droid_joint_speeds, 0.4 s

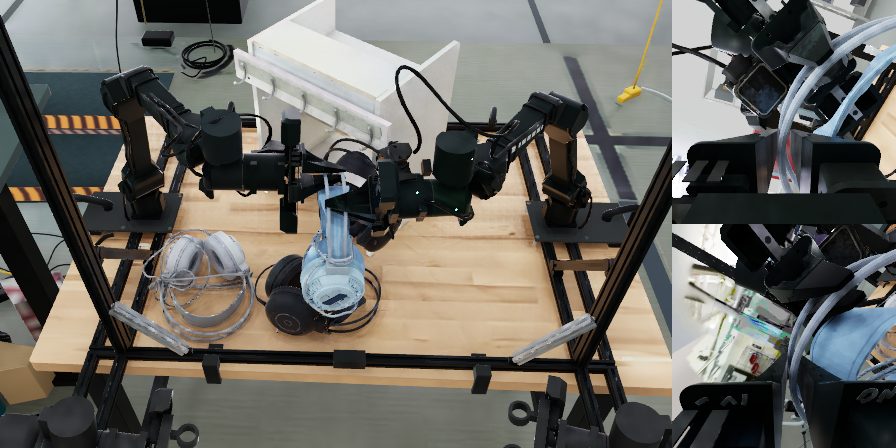R joints 47 116 104 12 41 60, -342 28 393, -10 99 -2, 47 3 -88, 7. L joints -48 102 94 0 -53 -115, -278 22 398, 10 -99 -9, -31 5 -95, 9. Camera -1018 0 1042, 70 2 -71, 3 -100 0

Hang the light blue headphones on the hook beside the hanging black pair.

[0.02, -0.05, -0.07, 0.00, 0.02, 0.00, 0.74, 0.00, -0.01, 0.00, -0.01, 0.00, 0.00, 1.00]
